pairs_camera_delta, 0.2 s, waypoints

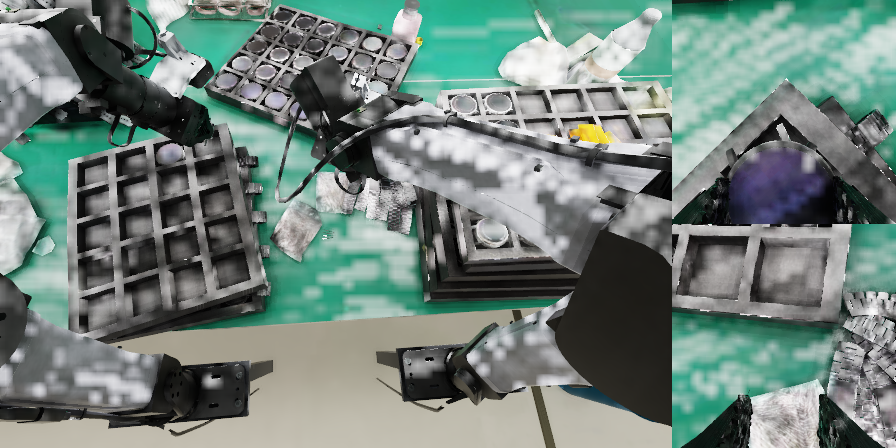R 19 -138 543, 1 -24 97, 93 35 7, 33. L -245 -171 516, 14 -3 99, 88 45 -11, 47. Camera 547, 3 -39 -92

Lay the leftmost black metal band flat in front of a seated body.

R: position x=+15 y=+6 z=+30 rotation rx=+2.7 ry=+7.5 rz=+2.9 grip=-1 | L: position x=+0 y=+0 z=+0 rotation rx=+0.0 ry=-0.1 rz=-0.2 grip=-3
